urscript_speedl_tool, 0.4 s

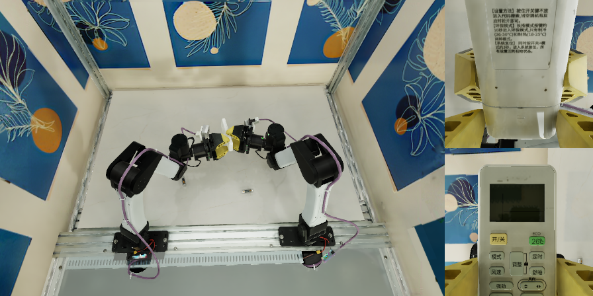R 18 804 534, -97 1 23, 1 100 -2, 54. L 11 803 499, 97 0 26, -1 -100 3, 53. Camera 956, -1 86 51, 100 1 0

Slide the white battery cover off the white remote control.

speedl(in_tool([0.000, -0.001, 0.000, 0.00, 0.00, 0.01]), a=5) # right
rq_move(219) # right
speedl(in_tool([-0.020, -0.001, 0.000, 0.00, -0.02, 0.00]), a=5) # left
rq_move(222) # left
